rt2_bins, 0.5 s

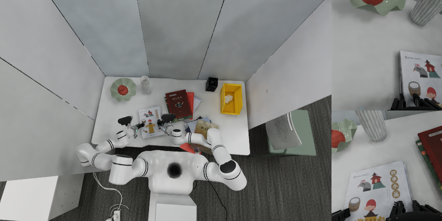R 340 97 34, 48 33 -81, 20 -94 -27, 21. L 303 250 32, 46 -17 -87, 24 -92 30, 18. Camera 16 49 1310, 30 1 -95, 6 -100 0

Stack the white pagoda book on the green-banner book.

0 128 128 128 128 129 128 175 128 128 128 129 128 128 192
